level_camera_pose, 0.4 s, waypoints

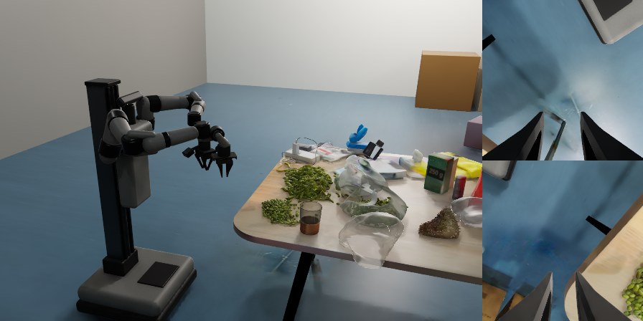R -72 696 1728, 0 100 0, 98 0 22, 20. L -170 724 1894, 0 100 0, -61 0 79, 32. Base. Camera 830, 0 34 94, 100 0 0
R482674682500600500598500522020 L457681724500600500439500579032 B500500500

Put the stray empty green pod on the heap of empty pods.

R482674682500600500598500521020 B519500500
